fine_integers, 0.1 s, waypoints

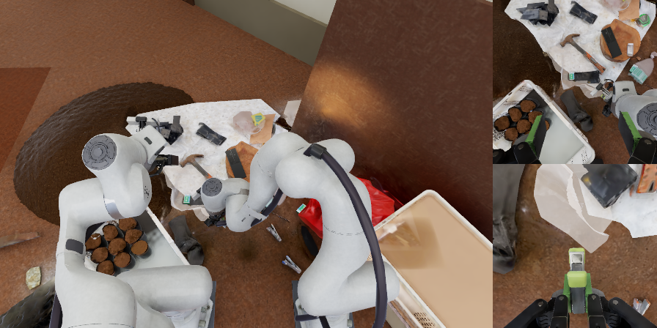R 339 142 137, 5 3 -100, 71 -71 2, 16. L 353 286 590, 48 -2 -88, -2 -100 1, 88. Camera -130 7 1369, 52 1 -86, -1 -100 -2
33887,14215,13742,-28926,-12028,-971,1649,35340,28633,59037,30233,-292,7794,8759

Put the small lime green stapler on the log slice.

38965,11860,14335,-29103,-11850,-478,47,35342,28633,59043,30233,-292,7796,8760
